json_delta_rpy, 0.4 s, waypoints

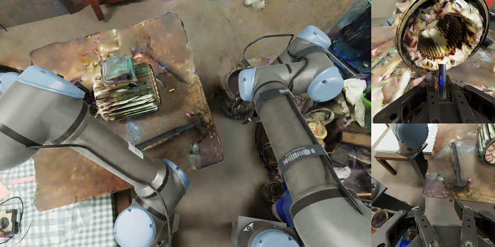R 389 -66 174, -43 48 -76, 83 54 -13, 60. L 419 492 43, 12 -81 -57, -99 -15 0, 23. Camera 76 2 975, 31 12 -94, 15 -99 -8

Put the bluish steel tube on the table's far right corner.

{"right": {"position": {"x": 0.2, "y": 0.0, "z": 0.4}}, "left": {"position": {"x": -5.1, "y": 13.1, "z": 24.4}, "rotation": {"roll": 0.0, "pitch": -0.1, "yaw": 0.0}, "grip": 0.00}}
